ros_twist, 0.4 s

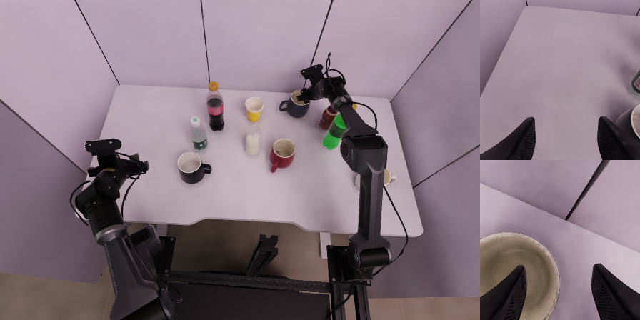R 614 -209 97, 57 8 -82, 36 -92 16, 50. L 210 367 243, 73 15 -66, 19 -98 -1, 49. Camera -125 46 925, 46 0 -89, 5 -100 2

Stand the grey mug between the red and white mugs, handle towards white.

right_twist: {linear: {x: -0.001, y: -0.002, z: -0.011}, angular: {x: 0.00, y: 0.01, z: 0.00}}
right_gripper: {position: 0.000}
left_twist: {linear: {x: 0.000, y: 0.000, z: 0.000}, angular: {x: 0.00, y: 0.00, z: 0.00}}
left_gripper: {position: 0.050}
